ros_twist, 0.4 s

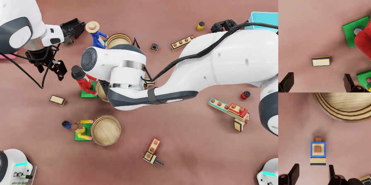R 364 18 86, 23 -40 -89, 87 50 0, 52. L 347 372 157, -22 8 -97, -36 -93 1, 84. Camera -4 -1 896, 36 3 -93, 3 -100 -2

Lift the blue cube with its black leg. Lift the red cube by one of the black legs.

right_twist: {linear: {x: 0.000, y: 0.000, z: 0.001}, angular: {x: 0.00, y: -0.01, z: -0.01}}
right_gripper: {position: 0.051}
left_twist: {linear: {x: -0.041, y: 0.022, z: -0.094}, angular: {x: 0.01, y: 0.02, z: 0.10}}
left_gripper: {position: 0.084}
